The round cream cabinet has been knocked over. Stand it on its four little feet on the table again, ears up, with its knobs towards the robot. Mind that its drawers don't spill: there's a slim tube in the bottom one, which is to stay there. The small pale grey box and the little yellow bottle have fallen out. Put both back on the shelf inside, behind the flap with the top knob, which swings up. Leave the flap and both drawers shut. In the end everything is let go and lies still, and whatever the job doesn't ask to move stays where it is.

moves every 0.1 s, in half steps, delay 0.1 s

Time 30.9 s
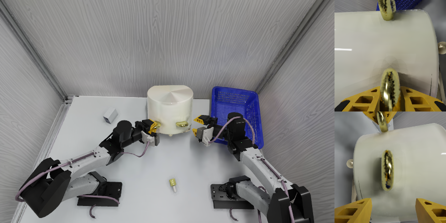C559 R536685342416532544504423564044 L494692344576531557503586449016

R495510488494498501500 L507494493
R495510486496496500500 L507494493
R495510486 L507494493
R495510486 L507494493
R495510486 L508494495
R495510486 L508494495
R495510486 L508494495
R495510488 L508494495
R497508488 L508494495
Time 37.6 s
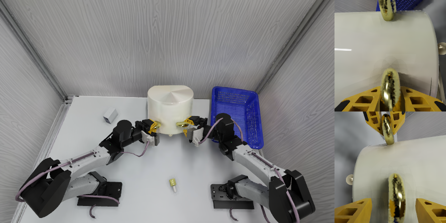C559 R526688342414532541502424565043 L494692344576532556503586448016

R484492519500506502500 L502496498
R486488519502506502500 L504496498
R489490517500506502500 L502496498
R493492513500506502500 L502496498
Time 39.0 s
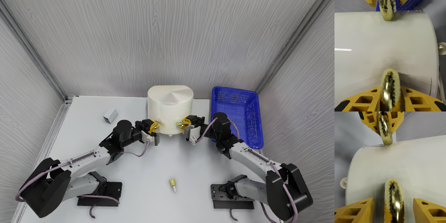C559 R523689344415532541502424564039 L494692344576532556503586448016

R502504502 L502496498
R502504502 L502496498
R502504502 L502496498
R502504502 L502496498
R502504502 L502496498
R500504502 L502496498
L502496498
L502496498
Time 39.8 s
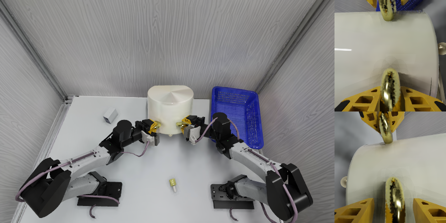C559 R523689344415533542503424565039 L494692344576531556503586448016

L502496500
hold
hold
hold
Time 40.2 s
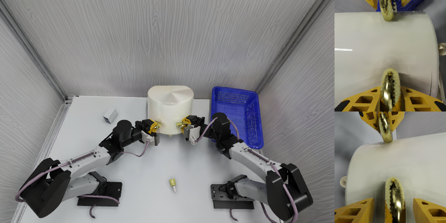C559 R523689344416533542503424565039 L494692344577531556503585448016

R500502500500500500460
R500502500500500500460
R502502498500500500483
R500500500502500500483
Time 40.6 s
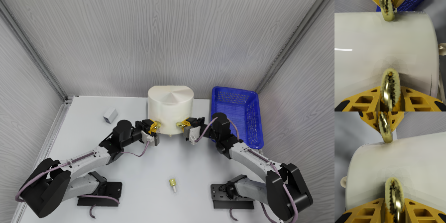C559 R523690344416533542503425566017 L494692344577531556503586448016

R500500500502500500483
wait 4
R500496502500500500490 L500492502496500498490
R498492504496500500490 L502484504494498497490
R497482506492498499490 L501476508488498495490
R495474510490498499490 L499472510481498494490
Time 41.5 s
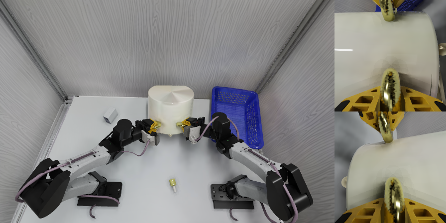C559 R524689344416534542504427568017 L494691344577533555502585447016

R495464516486498499490 L497466516475498492490
R496456522484498499490 L496464520469498491490
R492450529482498498490 L494462525467498489490
R493448533482498498490 L494462529465496489490
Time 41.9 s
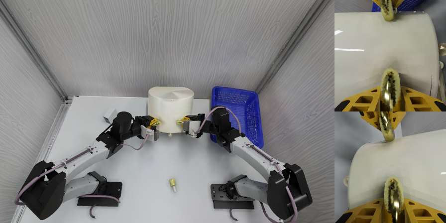C559 R523686346417542537504438579016 L494688346577540550501578437016

R493446537482498500490 L497460534465498489490
R493446539482498502490 L497460536467498491490
R494448541482498502490 L497460538467498491490
R494448543482498502490 L495460539467496489490
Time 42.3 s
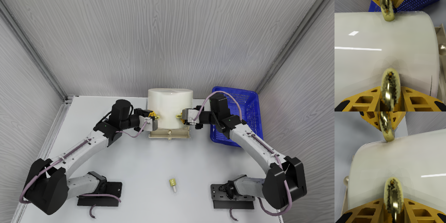C559 R522680350418550529503453588016 L493682350578546542502565424016

R494448545484500501490 L496462541465496489490
R492450547484500501490 L496462541465496489490
R494450551484500501490 L496464543465498489490
R493452555484500501490 L496466545465498489490
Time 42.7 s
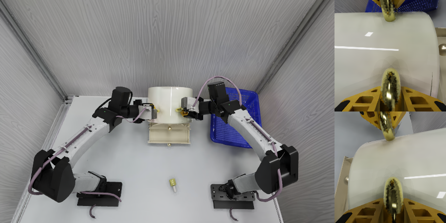C559 R522675356420556521504470595016 L492678355579552532502551414016

R495454557484500503490 L498470544465498489490
R495458557484502503490 L498472544467498491490
R495460559484502503490 L498476546467498491490
R495464561484502503490 L498478548469500491490
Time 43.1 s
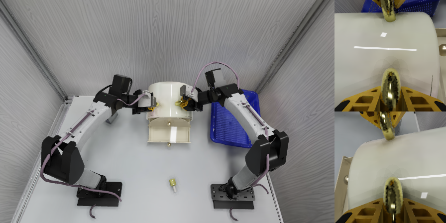C559 R521672363421560511505488599016 L492675362580556522502535406016

R495466563486502505490 L498482550469500491490
R495470563486504505490 L496486551469500491490
R497474560486504505490 L498488546469500491490
R497478558486504505490 L498492542469498491490
